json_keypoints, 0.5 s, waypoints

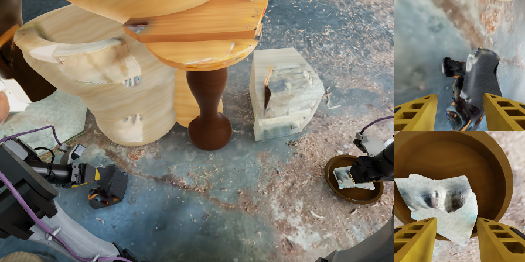R 273 -417 53, -1 2 -100, 11 -99 -2, 43. L 259 423 52, 23 -52 -82, 1 -84 54, 49. Camera -4 13 712, 56 9 -82, 5 -100 -8
{"right": {"points": [273.9, -419.1, 173.3, 269.1, -385.7, 53.9, 276.0, -448.5, 52.8]}, "left": {"points": [232.0, 485.2, 150.8, 259.5, 393.4, 70.6, 258.6, 451.7, 33.4]}}

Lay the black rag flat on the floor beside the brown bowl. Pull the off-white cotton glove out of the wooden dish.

{"right": {"points": [273.5, -419.6, 169.3, 269.5, -387.0, 49.7, 276.4, -449.0, 48.9]}, "left": {"points": [237.5, 479.5, 153.2, 268.5, 385.0, 77.8, 268.1, 440.7, 38.6]}}
